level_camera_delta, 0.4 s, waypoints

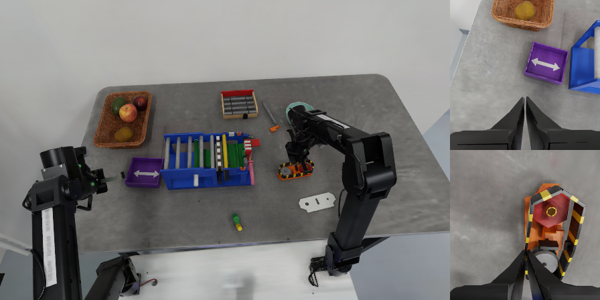R 232 813 507, -4 100 8, 19 8 -98, 2. L -355 638 339, -12 82 56, 97 -2 23, 0. Camera 865, -1 82 57, 100 1 0

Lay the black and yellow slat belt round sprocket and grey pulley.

R502502500497493513498 L499499500499499500500
